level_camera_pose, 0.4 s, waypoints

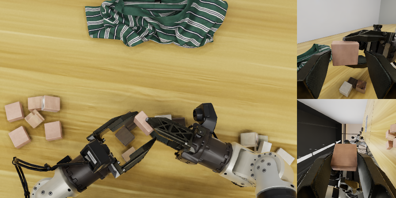R 3 607 165, -90 -21 38, -19 98 7, 32. L -12 607 157, 81 -11 58, 59 8 -81, 48. Camera 774, 0 95 32, 100 0 0
R501652291410479538481598507032 L497652289581489558559508419048

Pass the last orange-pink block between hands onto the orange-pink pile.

R501652291410479538481598507000 L497652290580490559560508420000
